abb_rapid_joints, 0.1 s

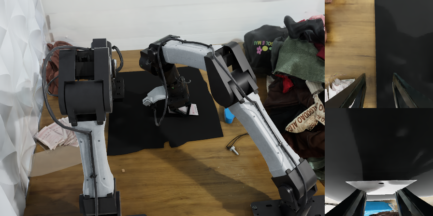R joints 34 146 125 -80 16 -54, 397 -19 20, 1 -33 -94, 100 -1 2, 48. L joints -2 103 64 -23 1 1, 421 213 68, 47 -3 -88, -5 -100 0, 44. Camera -444 143 869, 71 -8 -70, -11 -99 0
T_ROB_R: MoveAbsJ [34.0,146.0,125.4,-79.7,16.1,-53.9], vmax, fine, tool0;
T_ROB_R: g_MoveTo 47.7;
T_ROB_L: MoveAbsJ [-1.8,103.1,63.9,-22.6,0.8,0.7], vmax, fine, tool0;
T_ROB_L: g_MoveTo 44.2;

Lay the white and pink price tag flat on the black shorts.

T_ROB_R: MoveAbsJ [34.0,146.9,126.4,-82.5,16.9,-53.7], vmax, fine, tool0;
T_ROB_R: g_MoveTo 41.9;
T_ROB_L: g_MoveTo 43.6;
